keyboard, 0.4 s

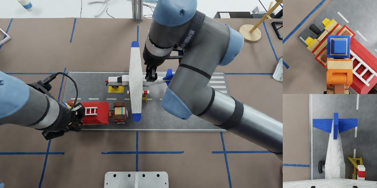R 28 501 284, -13 99 9, 2 10 -100, 61. L -227 511 72, 1 100 -1, 72 0 70, 31. Camera 691, 1 94 35, 100 -1 0

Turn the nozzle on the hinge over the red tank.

L> d12 w35 q29 x31
